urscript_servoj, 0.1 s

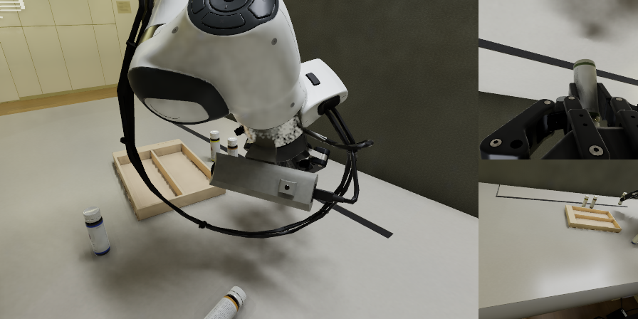R joints -50 59 37 -94 25 169 -82, 751 -217 85, 60 28 -75, -38 92 3, 24. Camera 385 -513 334, 57 69 -44, 77 -64 -1
servoj([-0.8720, 1.0290, 0.6465, -1.6351, 0.4402, 2.9485, -1.4231])
rq_move(185)

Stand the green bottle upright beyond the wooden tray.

servoj([-0.9344, 1.1596, 0.7331, -1.5917, 0.4356, 3.0555, -1.5236])
rq_move(254)
